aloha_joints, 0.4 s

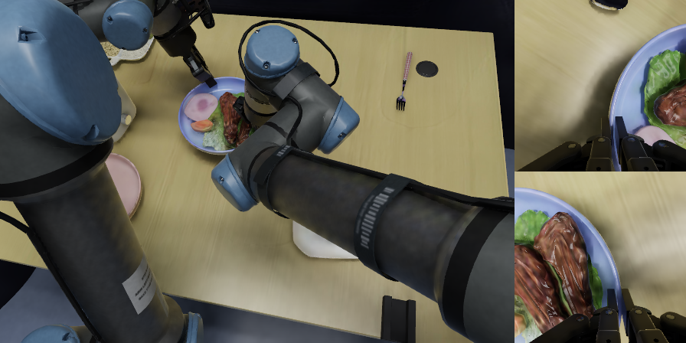R joints -35 -119 -98 -39 87 75, 507 145 75, 19 17 -97, -34 -91 -22, 7. L joints -73 -118 -95 -65 71 74, 632 294 73, -2 -35 -94, -84 -51 21, 6. Camera 74 1 760, 43 17 -89, 20 -98 -9
[-1.276, -2.054, -1.660, -1.126, 1.233, 1.296, 0.07, -0.607, -2.073, -1.712, -0.677, 1.518, 1.317, 0.08]

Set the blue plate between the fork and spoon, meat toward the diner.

[-1.282, -2.060, -1.663, -1.081, 1.222, 1.195, 0.00, -0.660, -2.086, -1.694, -0.679, 1.555, 1.176, 0.00]
